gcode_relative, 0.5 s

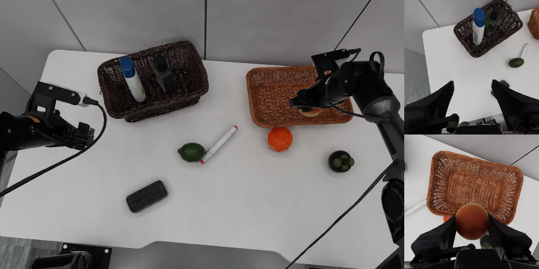R 451 -229 146, 24 8 -97, 34 -94 1, 57. L 290 329 236, 42 -8 -90, -18 -98 0, 81. Camera 69 21 855, 35 3 -94, 9 -100 0

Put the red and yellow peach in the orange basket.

T1 G91 G1 X27.3 Y-11.4 Z-84.5 A0.1 B-1.3 C-1.5 S15.5
T2 G91 G1 X0.0 Y0.0 Z0.0 A0.0 B0.0 C0.0 S80.8
